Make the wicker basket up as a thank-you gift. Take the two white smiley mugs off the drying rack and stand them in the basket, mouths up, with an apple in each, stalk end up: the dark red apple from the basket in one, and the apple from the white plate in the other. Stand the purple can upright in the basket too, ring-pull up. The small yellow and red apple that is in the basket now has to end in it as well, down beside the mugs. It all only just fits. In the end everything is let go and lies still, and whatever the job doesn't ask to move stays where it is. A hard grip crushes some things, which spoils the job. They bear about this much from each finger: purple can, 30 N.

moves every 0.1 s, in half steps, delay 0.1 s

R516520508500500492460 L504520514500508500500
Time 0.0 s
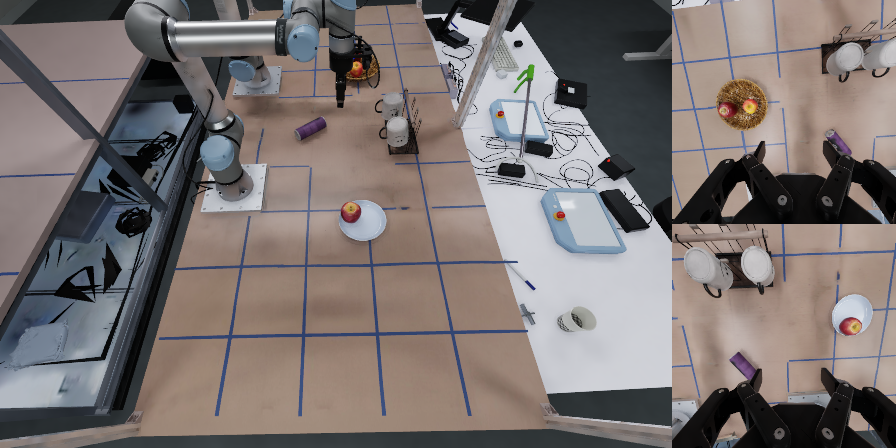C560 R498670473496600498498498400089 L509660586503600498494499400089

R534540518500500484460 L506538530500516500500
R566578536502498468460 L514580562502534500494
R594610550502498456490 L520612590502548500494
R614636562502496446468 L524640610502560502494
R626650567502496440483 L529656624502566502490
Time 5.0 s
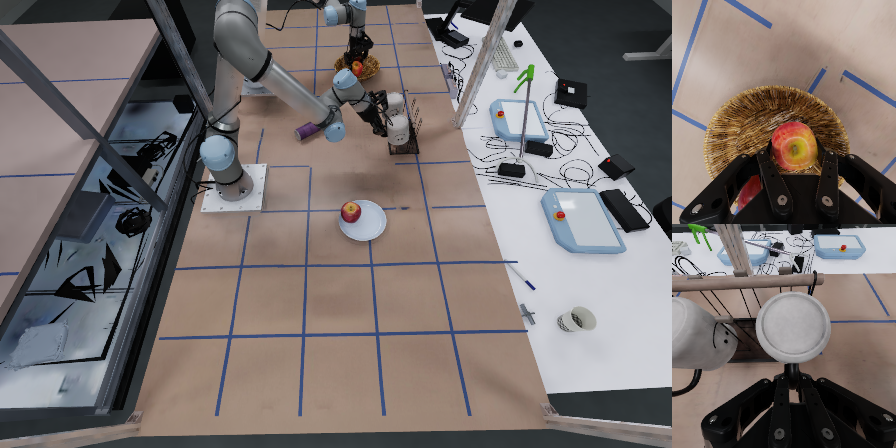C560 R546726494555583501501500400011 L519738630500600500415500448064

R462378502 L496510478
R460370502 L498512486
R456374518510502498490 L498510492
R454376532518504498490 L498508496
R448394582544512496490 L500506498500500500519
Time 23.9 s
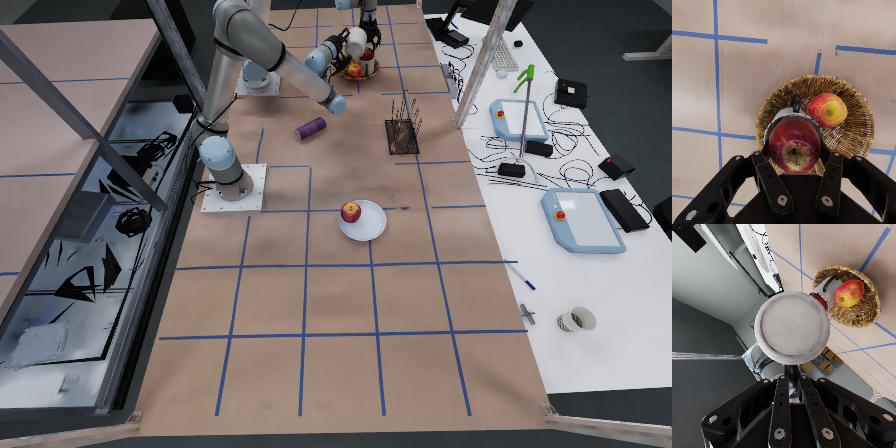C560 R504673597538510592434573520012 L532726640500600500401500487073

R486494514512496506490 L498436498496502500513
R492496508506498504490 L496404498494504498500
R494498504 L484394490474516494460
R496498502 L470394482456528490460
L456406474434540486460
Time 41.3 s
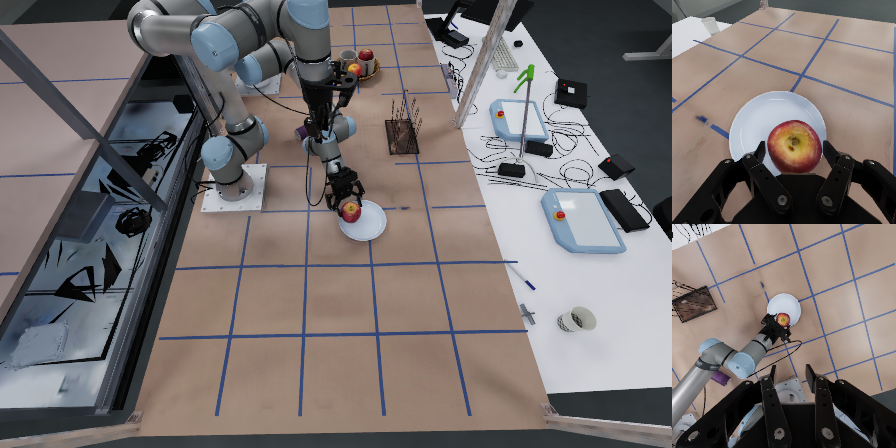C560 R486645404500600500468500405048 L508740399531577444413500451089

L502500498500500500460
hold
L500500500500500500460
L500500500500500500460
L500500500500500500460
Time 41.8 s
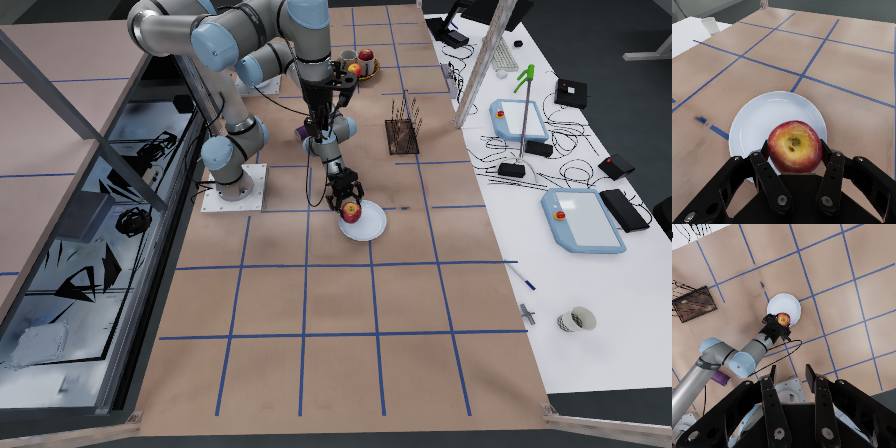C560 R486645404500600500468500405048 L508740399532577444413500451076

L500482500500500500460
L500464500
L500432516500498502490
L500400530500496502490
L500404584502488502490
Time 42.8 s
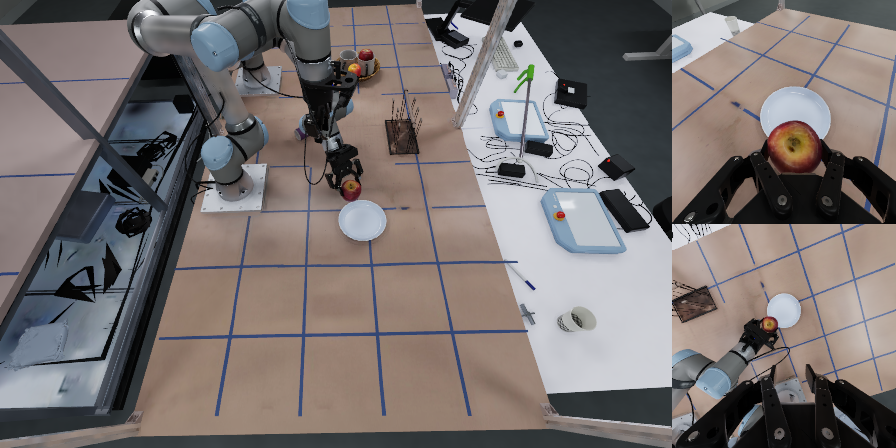C560 R486645404500600500468500405048 L509727419535579449418499443076

L501468734504468504490
L501468734504468504490
L501470734502468504490
L501470734502468502490
L499470734502468502490
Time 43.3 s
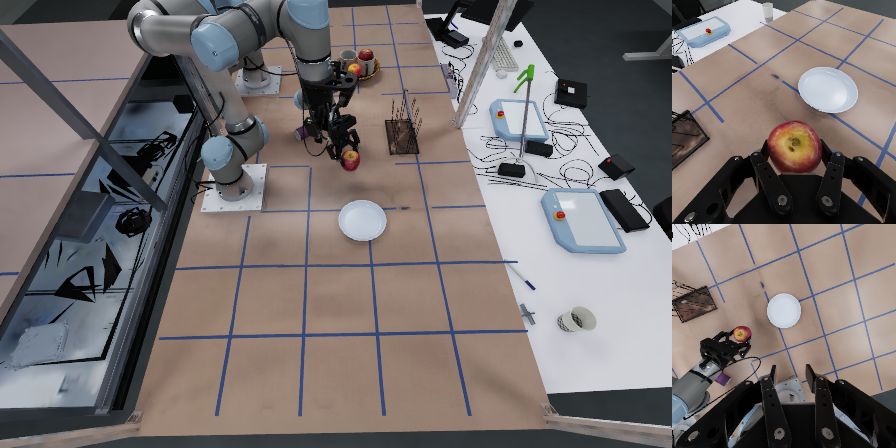C560 R486645404500600500468500405048 L509723454540581457428499430076

L499470734502466502490
L499470734502466502490
L499470734502466502490
L501472734502468500490
L501472734502468500490
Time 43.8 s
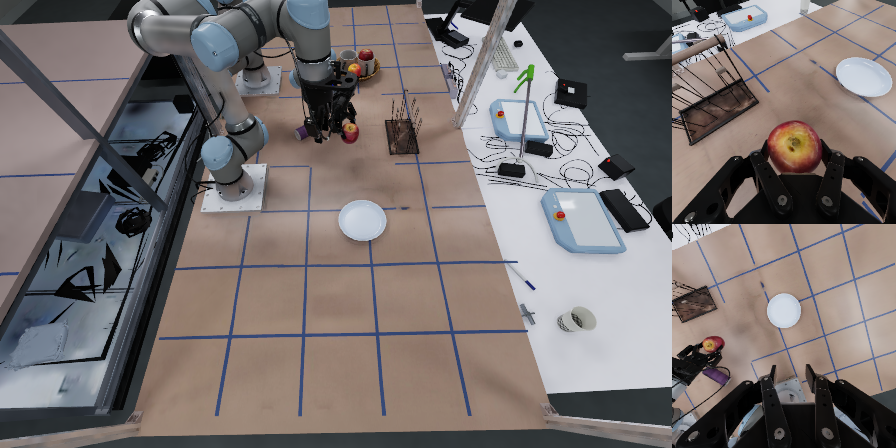C560 R486645404500600500468500405048 L509719489546582465441499419076

L501472734502468500490
L499472734502468500490
L499472734502468498490
L499472732502466498490
L499472732500468498490
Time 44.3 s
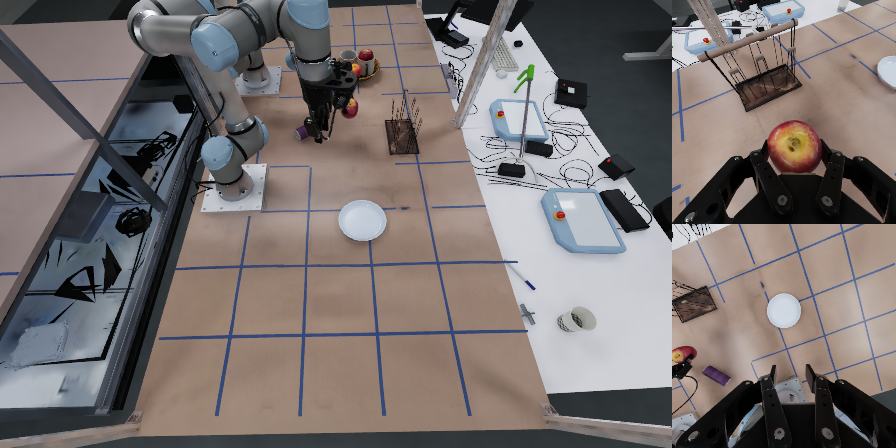C560 R486645404500600500468500405048 L510715524551582475456500410076

L499472732500468498490
L497472732500468496490
L497472732500468496490
L497474732500468494490
L497474732500468494490
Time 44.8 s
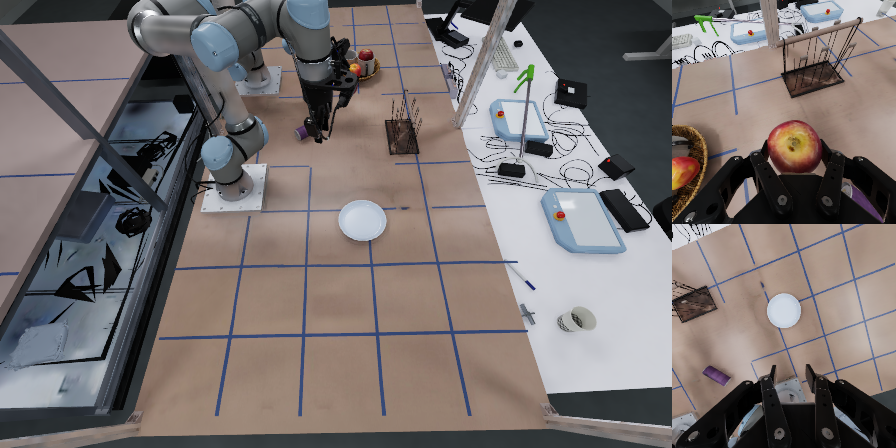C560 R486645404500600500468500405048 L510711559555582484472501404076

L497474732500468494490
L499474730500468494490
L497474730498468494490
L497474730498468494490
L497474732498468494490
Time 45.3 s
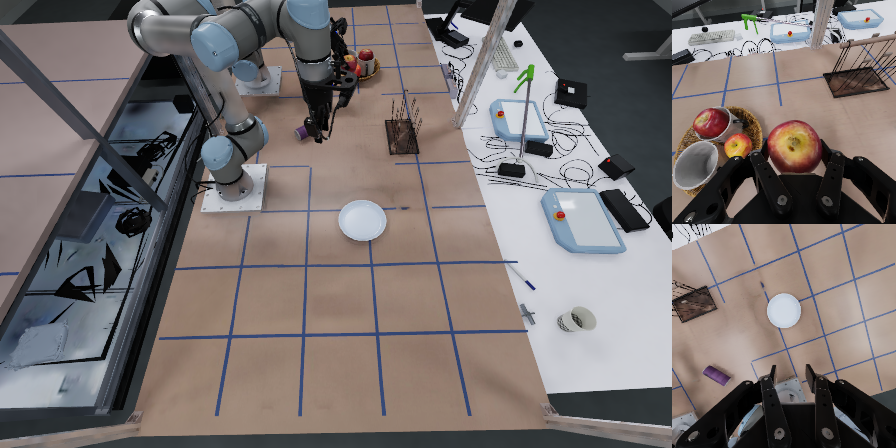C560 R486645404500600500468500405048 L510707594560580494488501401076

L497474732500468494490
L497474730500468492490
L497474728500468492490
L497478694498474492490
L497482660498478494490
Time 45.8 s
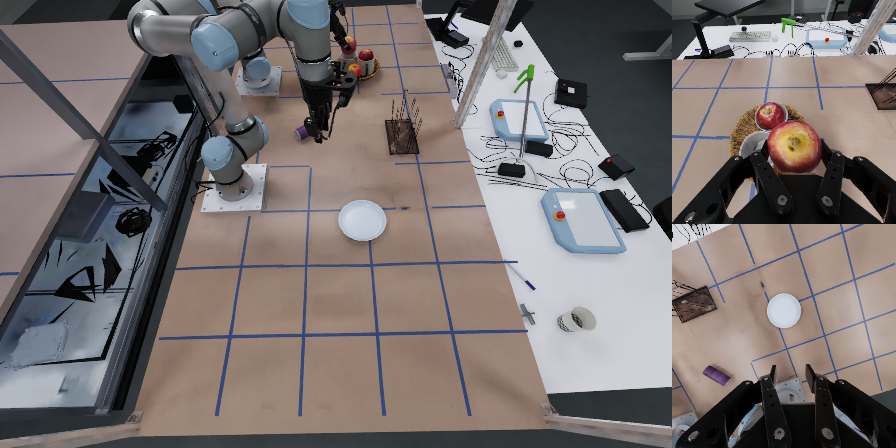C560 R486645404500600500468500405048 L510704629562578503505501400076

L496486608500486496490
L498490566500490498490
L500492536
L500494518
L500496508
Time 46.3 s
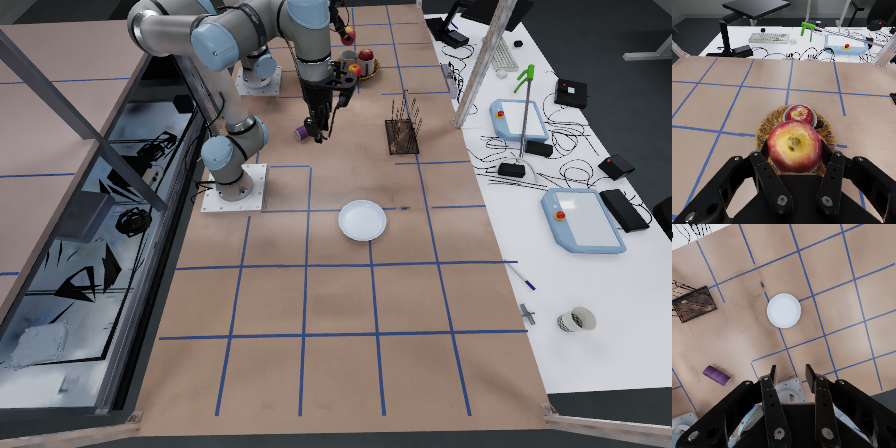C560 R486645404500600500468500405048 L510702645563577508513500401076

L500496504
L500496502
hold
hold
hold
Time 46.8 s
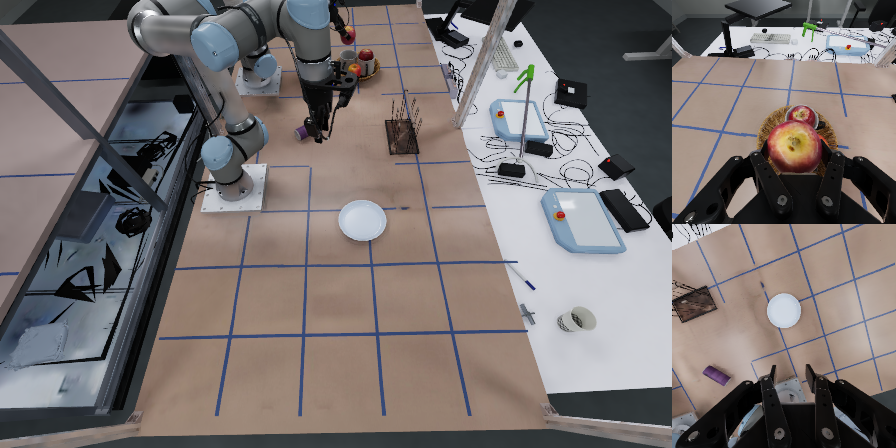C560 R486645404500600500468500405048 L510702646563577508513500401076

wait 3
L500512498
L500522500
L502550500
L500576500
L500600498
L500616498
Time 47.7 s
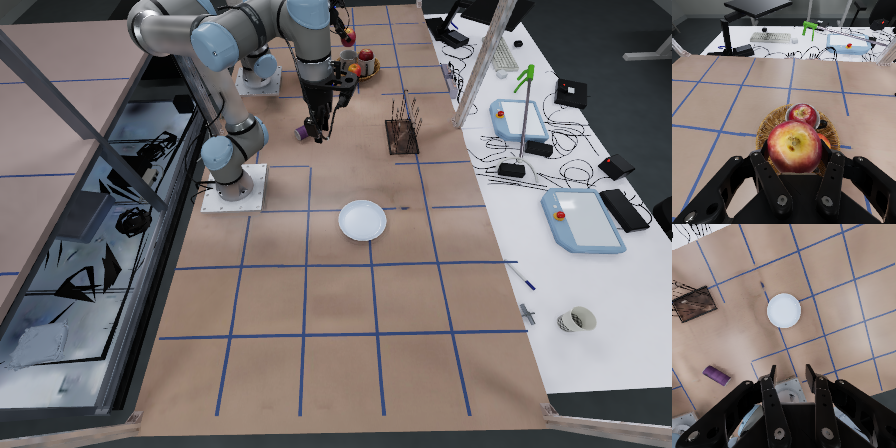C560 R486645404500600500468500405048 L510706646564577509513500401076

L500608498
L498596498
L498572498
L496552498
L496532498
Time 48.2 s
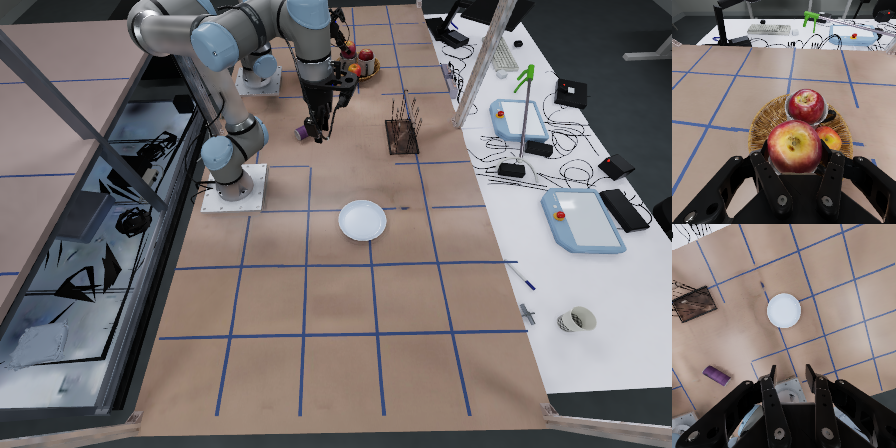C560 R486645404500600500468500405048 L510720646564577508513500401076

L496520498
L498512500500500500514
L498508500500500500511
L498506500500500500511
L498504500500500500511
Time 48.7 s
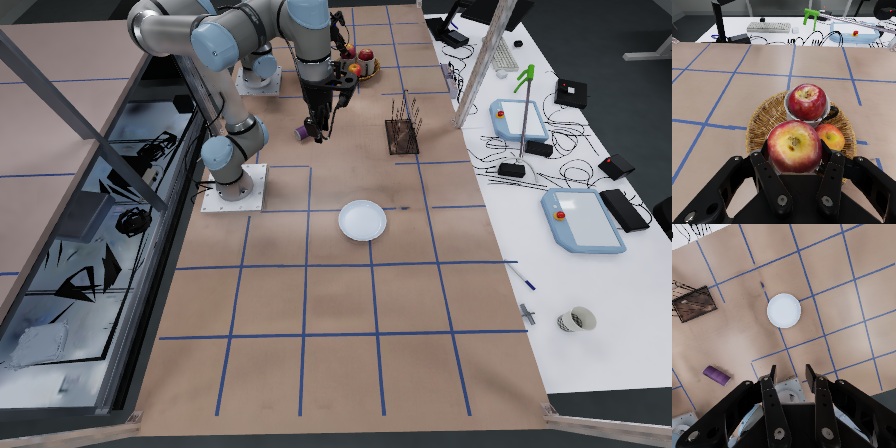C560 R486645404500600500468500405048 L510723646564577508513500401076

L498504500500500500510
hold
hold
hold
hold
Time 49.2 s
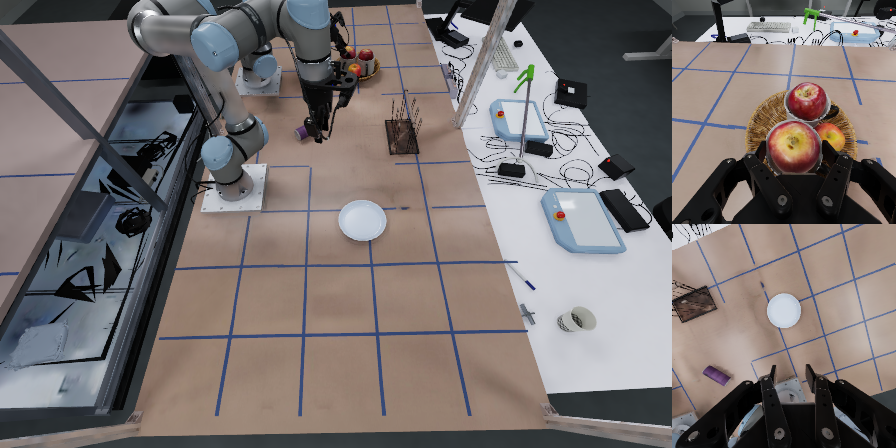C560 R486645404500600500468500405048 L510724646564577508513500401086

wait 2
L502484500
L502468500
L500434496500502502500
L500404494502506502500
L492412462508524512492
L484428432514542522492
L474462396520566532492
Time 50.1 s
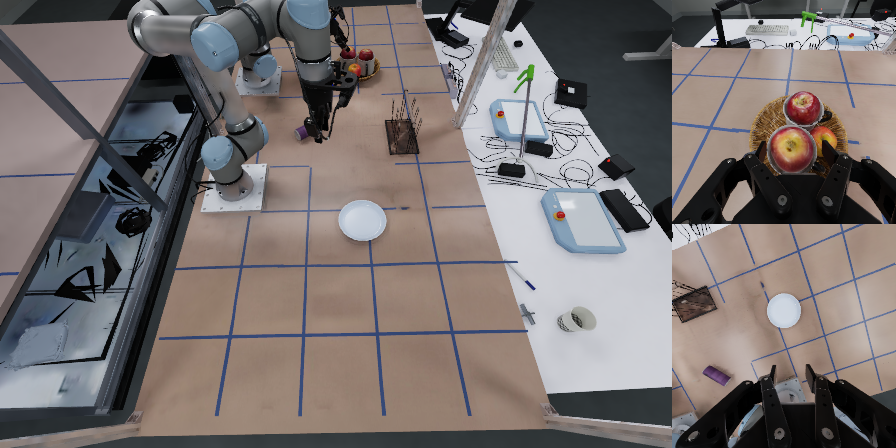C560 R486645404500600500468500405048 L510715644562578507510501400086

L465488372524582540490
L461508354524596544500
L457518346522604544500
L455524340518610542500
L455526338514614540500
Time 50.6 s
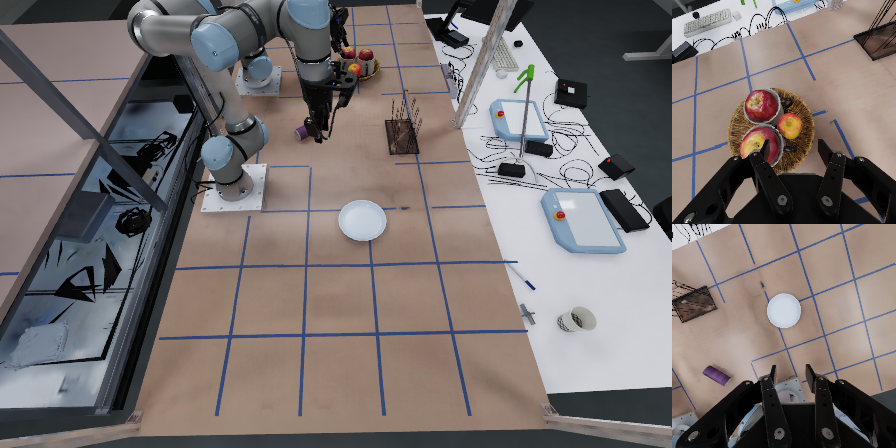C560 R486645404500600500468500405048 L505714625545589493467510406077

L453526338508616538500
L453528338504616536500
L453528338498616532500
L453528336494616530500
L455528336486616526500
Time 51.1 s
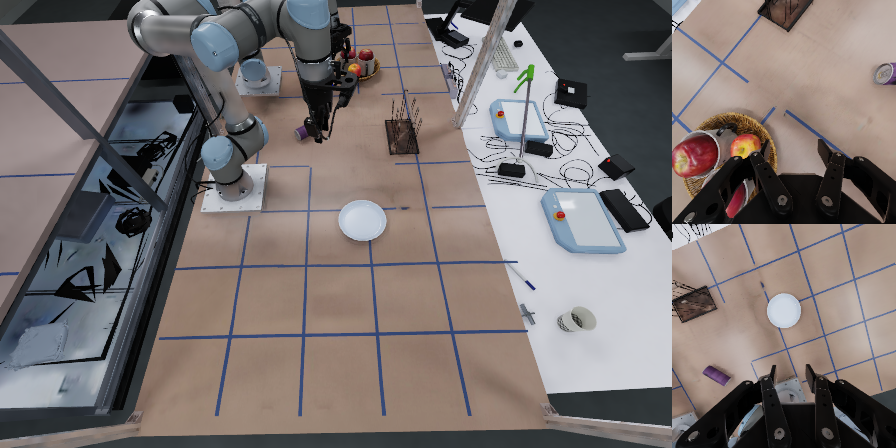C560 R486645404500600500468500405048 L498718601518596478418502442076

L455528336480616524500
L455528336472616522500
L453526336468616520500
L453526336462614518500
L453526336458614518500
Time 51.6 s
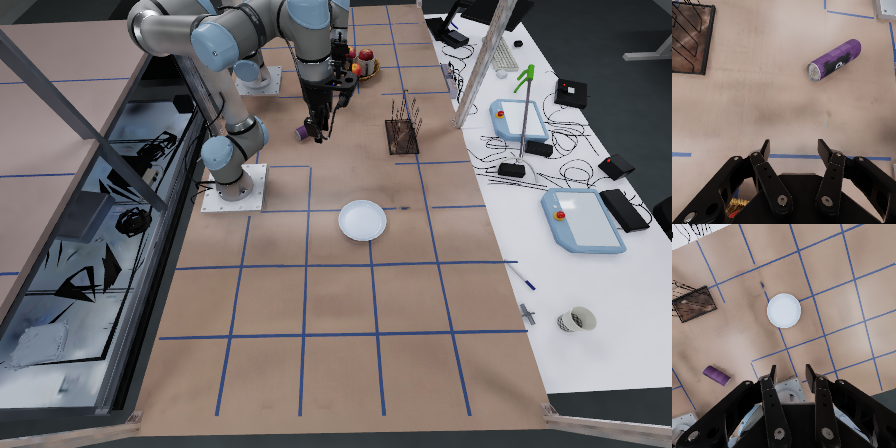C560 R486645404500600500468500405048 L492722576488593466401487500076

L455526338452610514500
L455526338446608514500
L457526344442600512500
L459524352440592510500
L465520378448574508500
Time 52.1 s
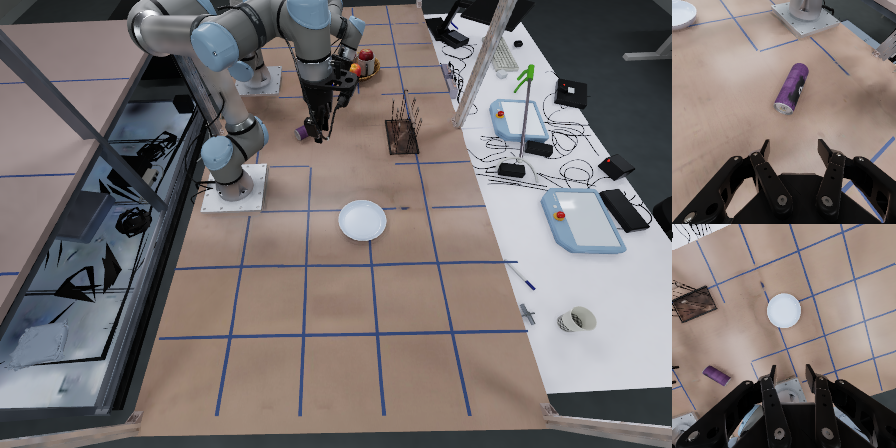C560 R486645404500600500468500405048 L485727552459581459419488557076

L474516404458558506500
L482510438472538504500
L490506462484522502500
L494502480492512502500
L498500490496506502500
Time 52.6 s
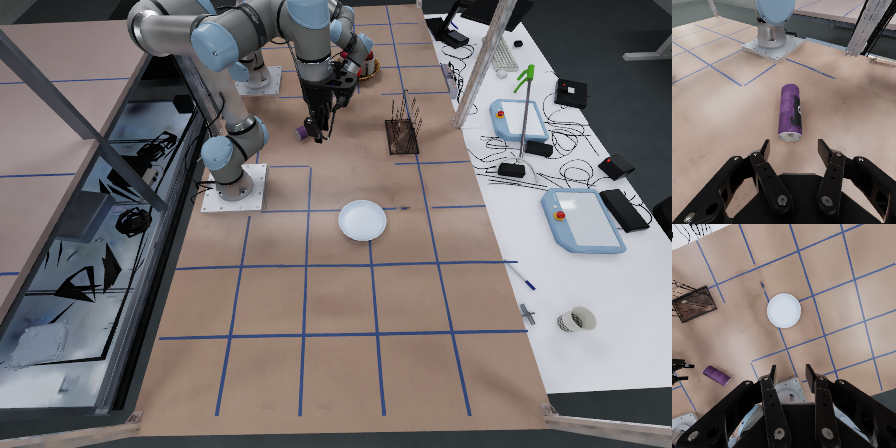C560 R486645404500600500468500405048 L481729539444571458439499579076

L500500494
hold
hold
hold
hold
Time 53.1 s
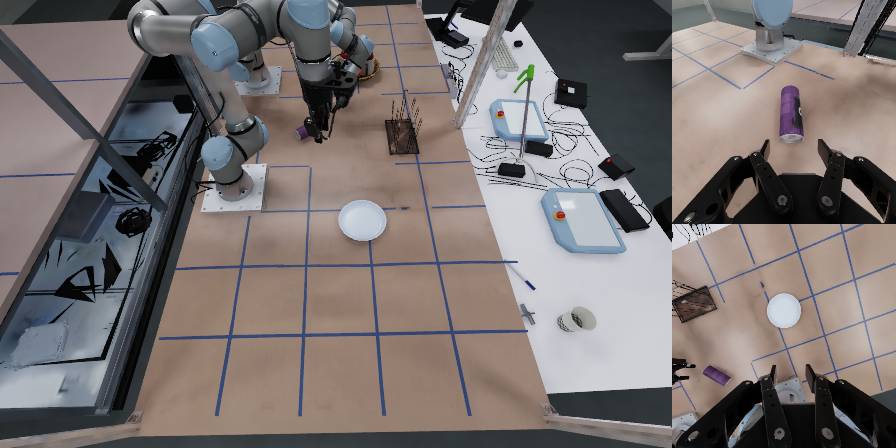C560 R486645404500600500468500405048 L481729538443570458441500580076

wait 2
L490514494
L478530486
L458556470500500500494
L442578456500500500494
L434586452500500500494
L434586450
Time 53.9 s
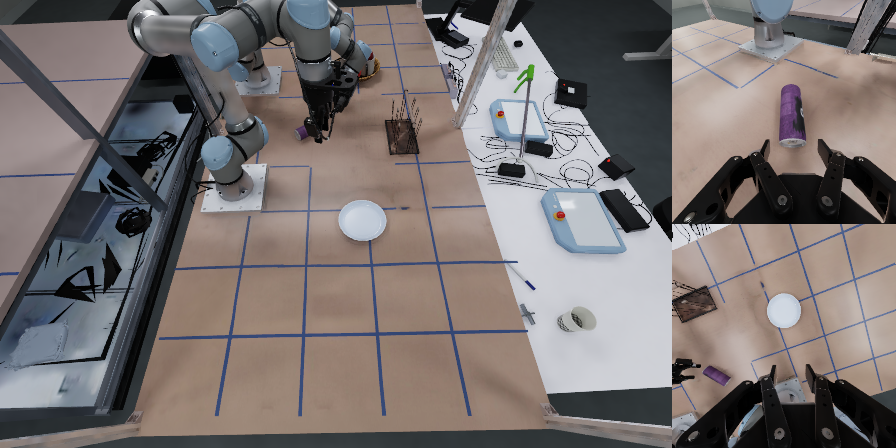C560 R486645404500600500468500405048 L477734535443570458441500580074

L444570460
L456554470
L470534480
L482520488
L490510494500500500486
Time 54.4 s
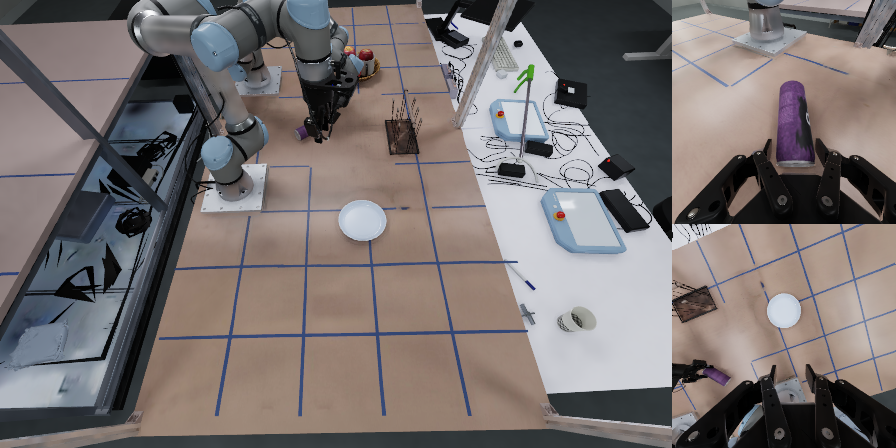C560 R486645404500600500468500405048 L470744529443570458441500580070

L494506498500500500486
L496502500500500500486
hold
L498488500
L498478500
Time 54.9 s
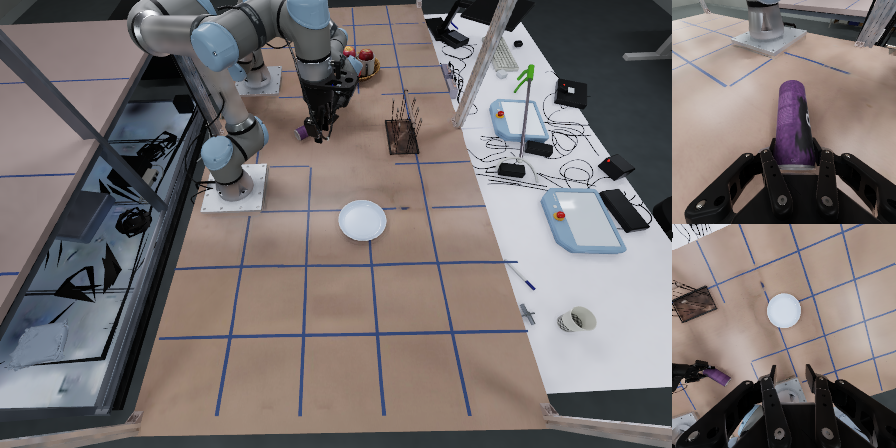C560 R486645404500600500468500405048 L469745529443570458441500580057

L500446500
L500416500
L504392500
L504378500
L502390500
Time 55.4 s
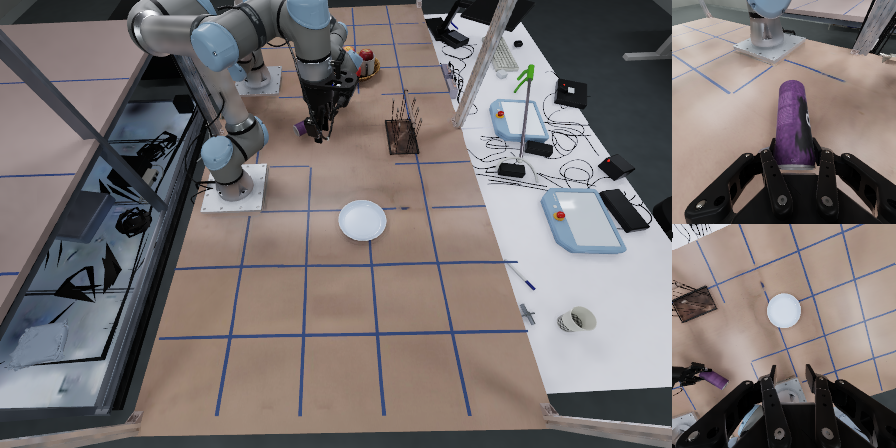C560 R486645404500600500468500405048 L469737529443570458441500580057

L502408500
L502438500
L502460500
L502476500
L502486500
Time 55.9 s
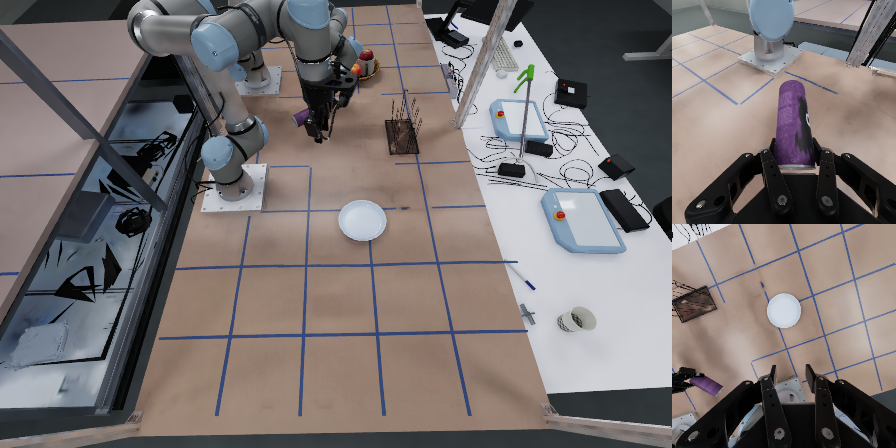C560 R486645404500600500468500405048 L469725529443570458441500580057

L502492500
L502494500
L502496500
hold
hold
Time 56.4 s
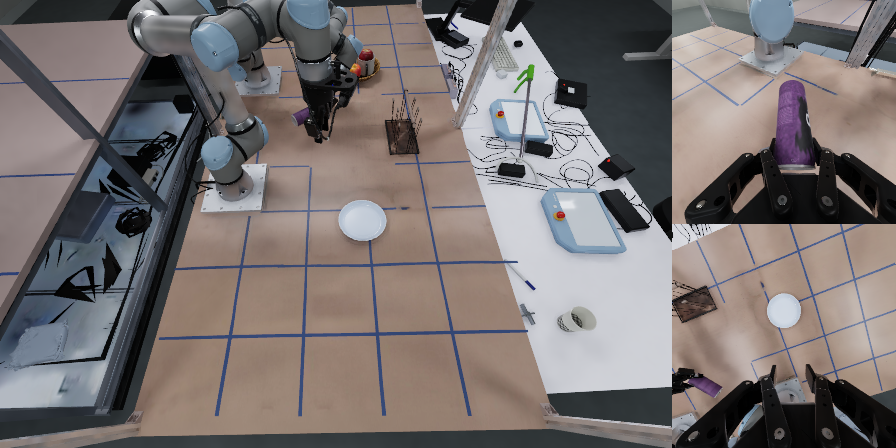C560 R486645404500600500468500405048 L469724529443570458441500580057

hold
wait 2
L510494524492506492500
L520486546484514484500
L540472594468530470500
L555460634454544456500
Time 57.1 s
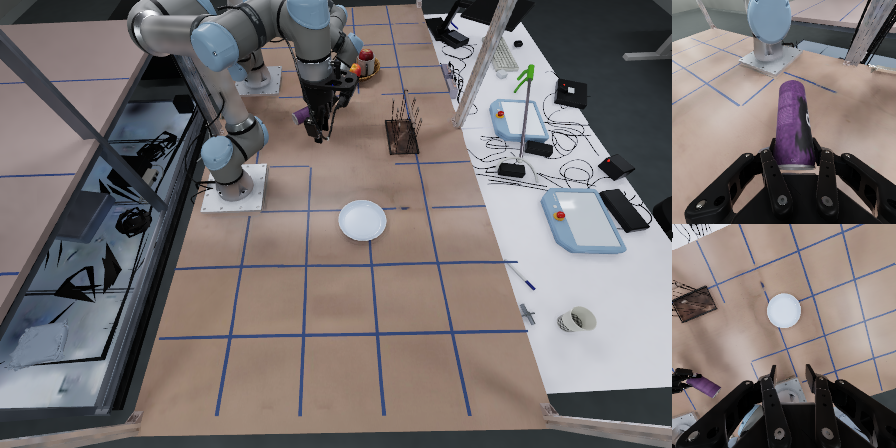C560 R486645404500600500468500405048 L470723531444571457443504582057

L567446664446556446500
L575434684440562438500
L577426692438566434500
L577422696438568430500
L579418696440568428500
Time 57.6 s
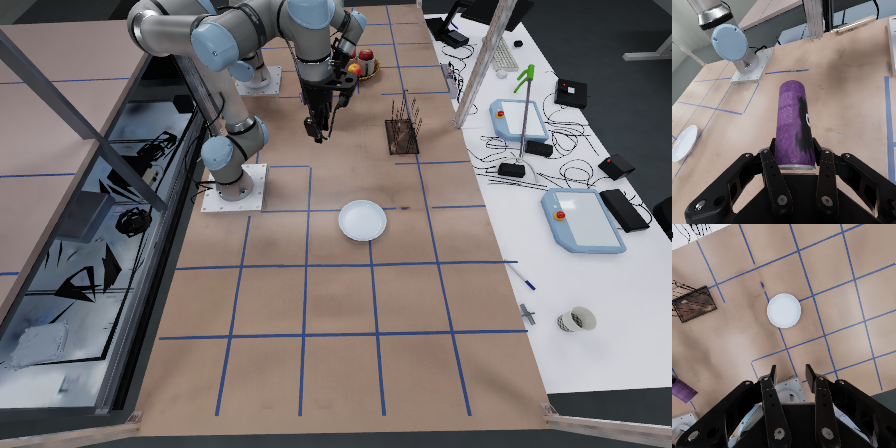C560 R486645404500600500468500405048 L480714555451573451473540587057

L579416696442568426500
L581416696444570424500
L581414698446570422500
L581414698448570420500
L581414698450570418500
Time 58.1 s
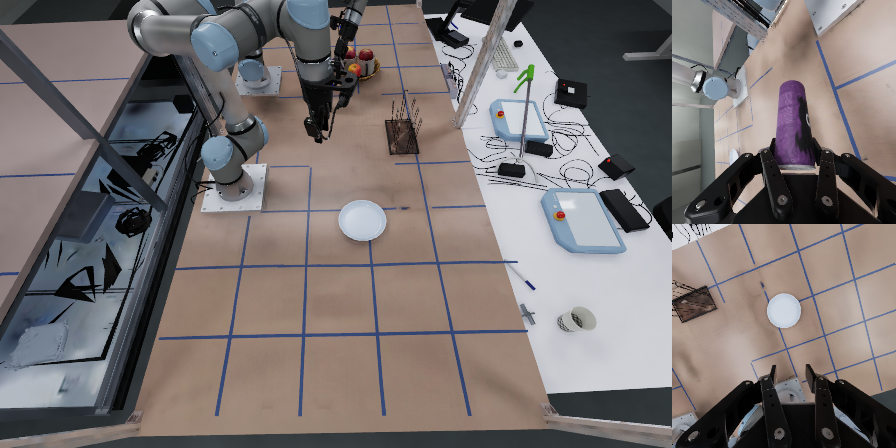C560 R486645404500600500468500405048 L493702584461573445524566571057

L581414698452570418500
L581416698454570418500
L581416698458570416500
L581416698460568414500
L581430698462568412500
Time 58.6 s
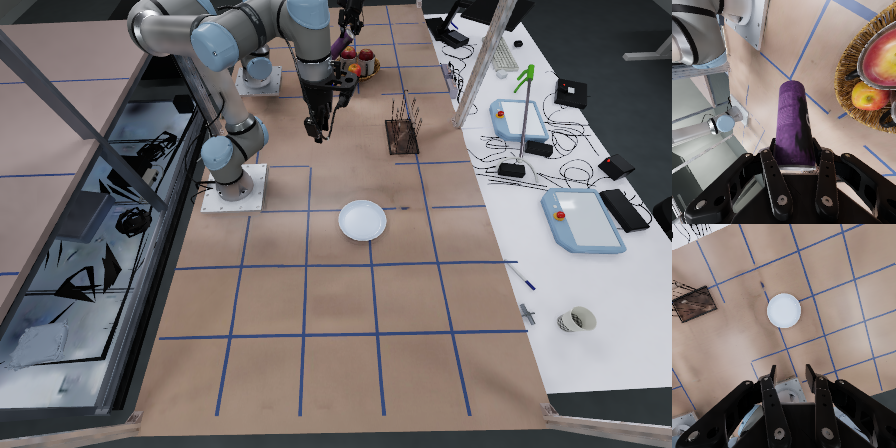C560 R486645404500600500468500405048 L506688613471573438573559536057

L581444698464568412500
L579478694468566412500
L577508690470564414500
L565524658476554428500
L553532628482542442500
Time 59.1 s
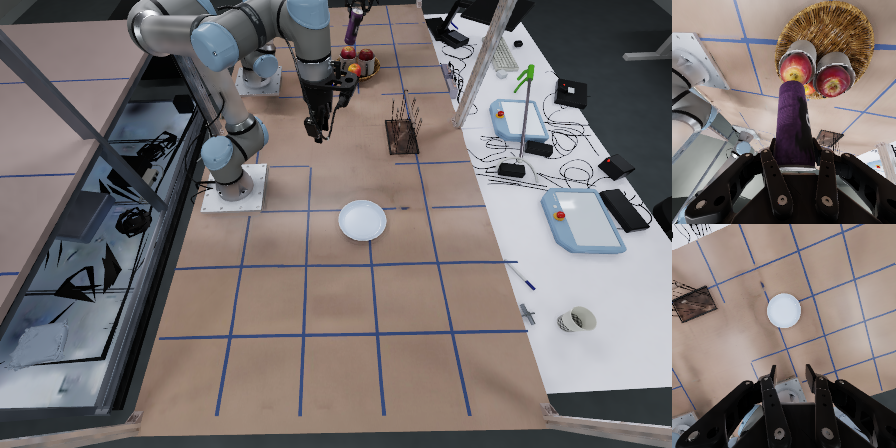C560 R486645404500600500468500405048 L518681642482572433598522497057

L534526586488528462500
L520520552492516476500
L510512528496508488500
L504508514498504494500
L502504506
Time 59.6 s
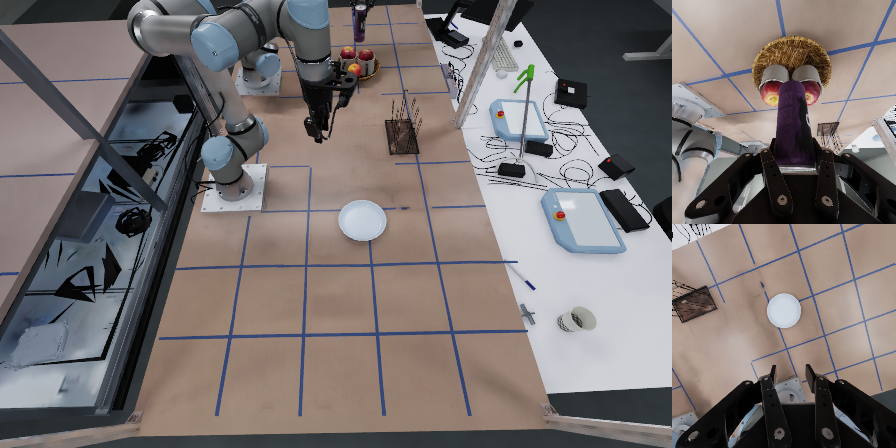C560 R486645404500600500468500405048 L523685655487571431598501482057

L502504502
hold
hold
hold
hold
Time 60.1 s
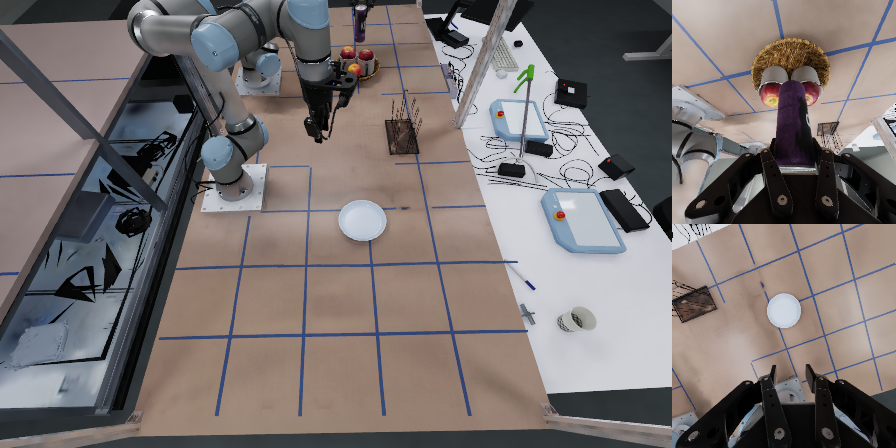C560 R486645404500600500468500405048 L523685656487571431598500481057

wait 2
L498514500
L498528500
L498560500
L498590498
L498616498
L498634496
L496640496
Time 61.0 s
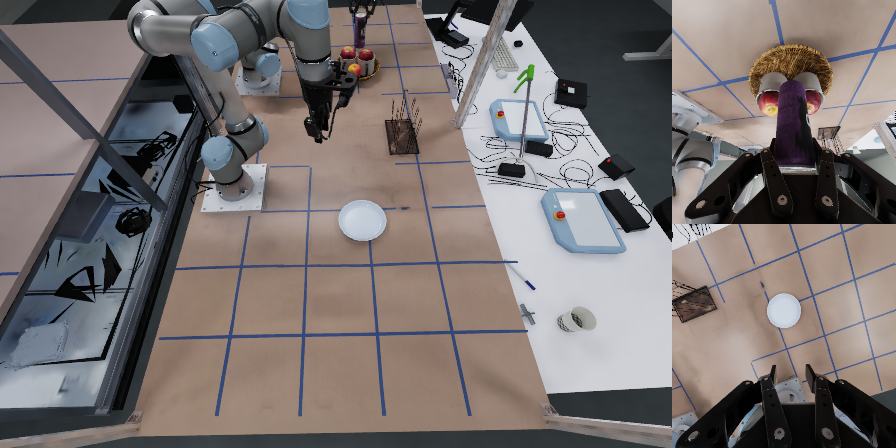C560 R486645404500600500468500405048 L523695656487571431598500482057

L496640494
L496622494
L498602496
L498574496
L498552498
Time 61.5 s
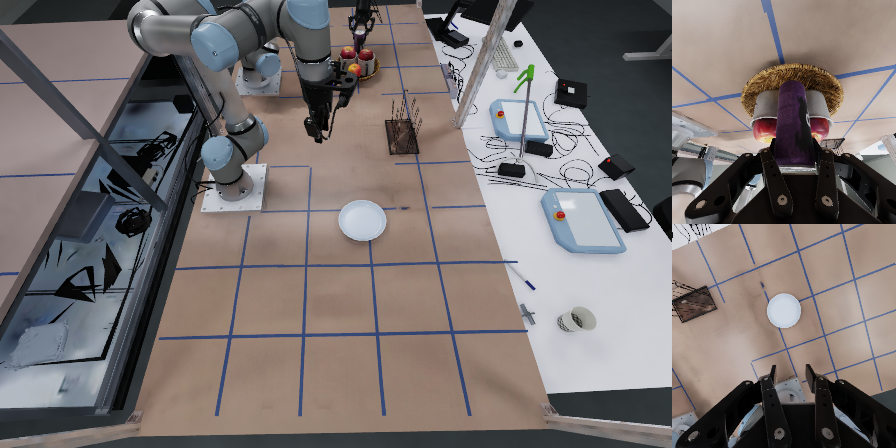C560 R486645404500600500468500405048 L523714655487571431598500482057

L498532498
L498520498
L498510498500500502518
L500506498500500502518
L498506498500500502518
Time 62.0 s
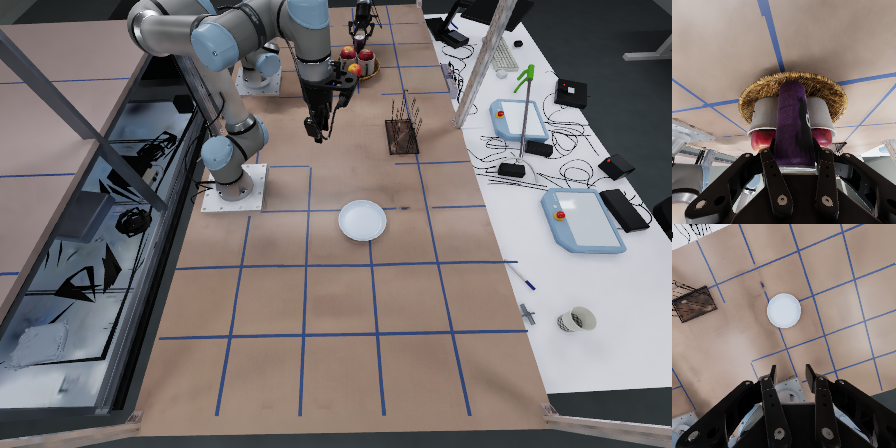C560 R486645404500600500468500405048 L523719655487571431598500482057

L498504500500500500518
L498502500500502500506
hold
hold
hold
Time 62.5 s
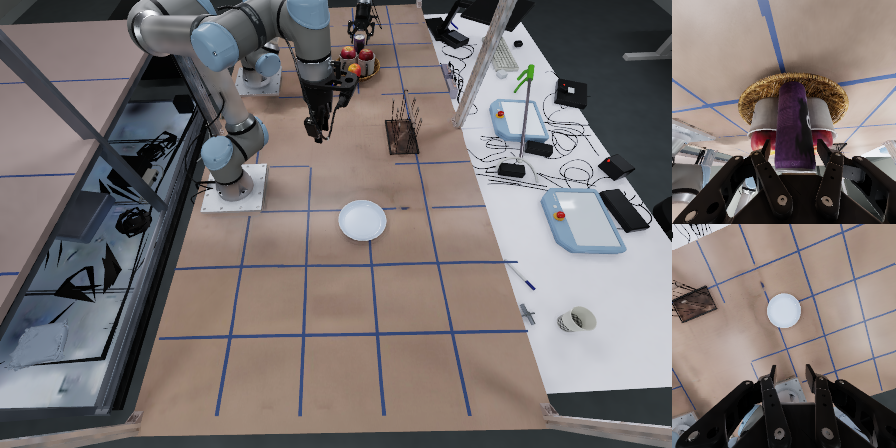C560 R486645404500600500468500405048 L523719655487571431598501481075

hold
hold
L502490502
L504482504
L504460512
L504438518
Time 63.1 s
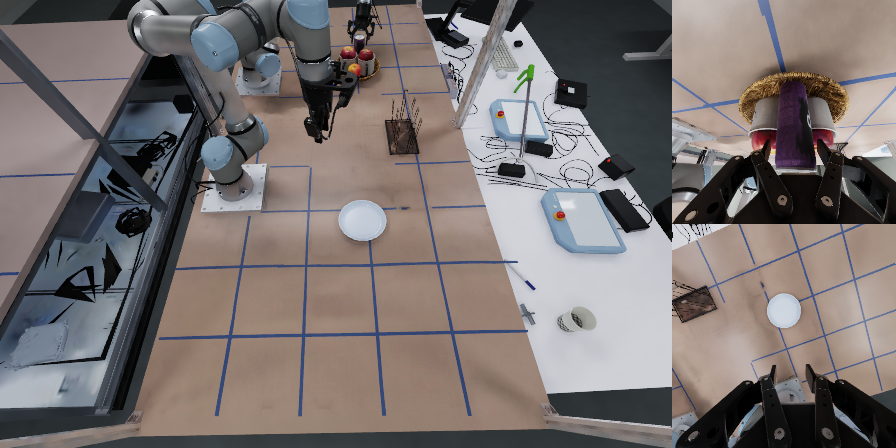C560 R486645404500600500468500405048 L523719655486571431598501481074

L506412526
L506390534
L506378536
L506372538
L506390532
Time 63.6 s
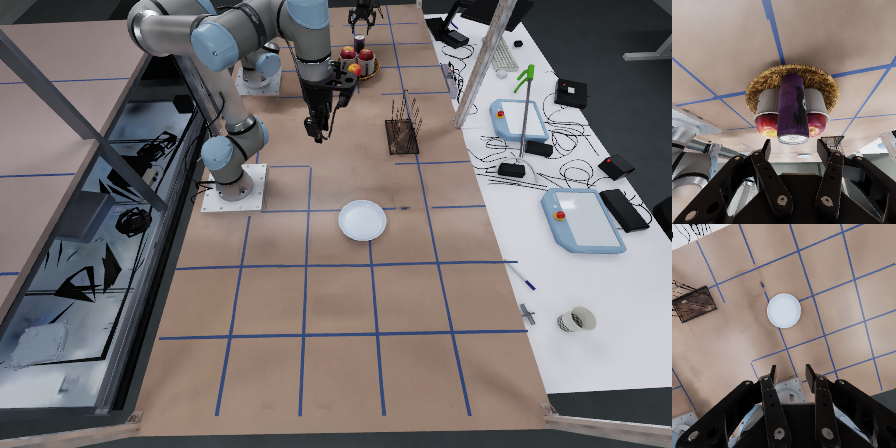C560 R486645404500600500468500405048 L524706659486570430598501481074

L504410526
L502438518
L502462512
L500478508
L500488504
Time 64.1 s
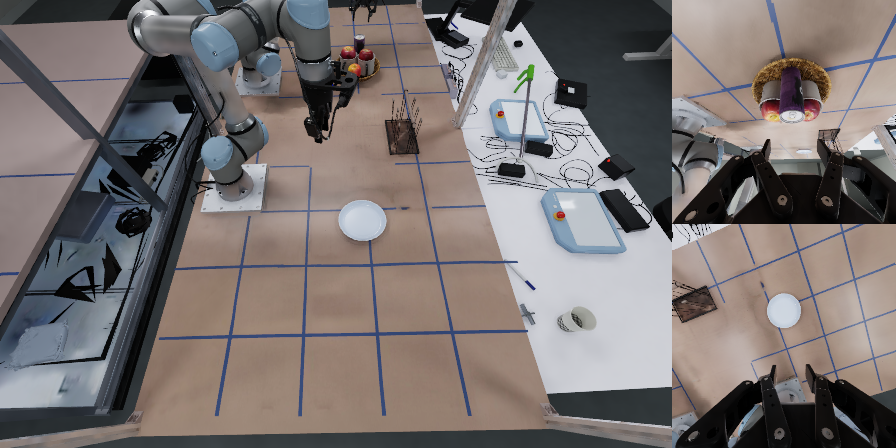C560 R486645404500600500468500405048 L524694662486570430598501481074

L500492504
L500494502
L500496502
hold
hold
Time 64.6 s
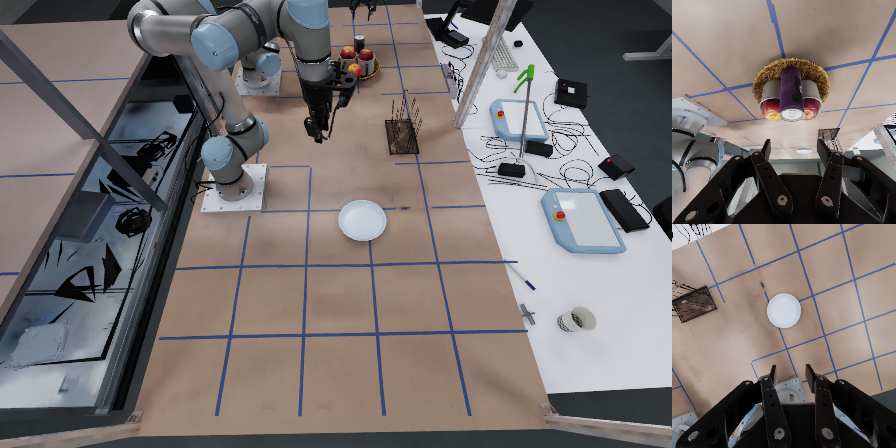C560 R486645404500600500468500405048 L524693663486571431598501481074

hold
hold
hold
hold
hold
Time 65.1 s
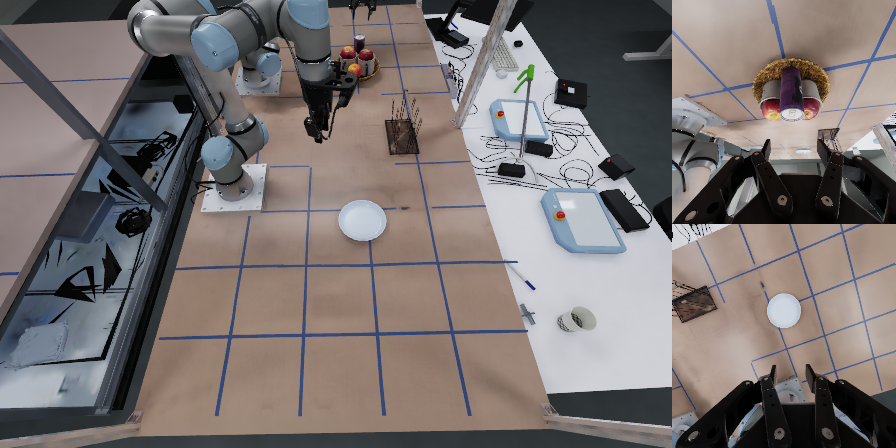C560 R486645404500600500468500405048 L524693663486571431598500481074

hold
hold
hold
hold
hold
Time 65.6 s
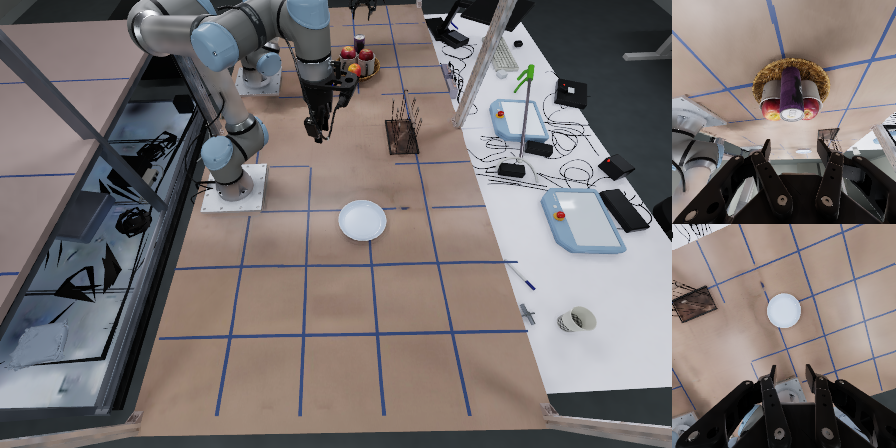C560 R486645404500600500468500405048 L524693663486571431598501481074

hold
hold
hold
hold
hold
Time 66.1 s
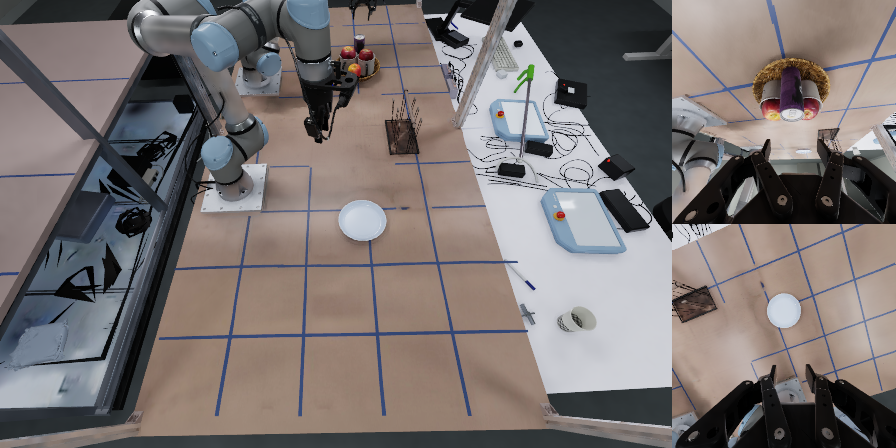C560 R486645404500600500468500405048 L524693663486571431598501481074

done
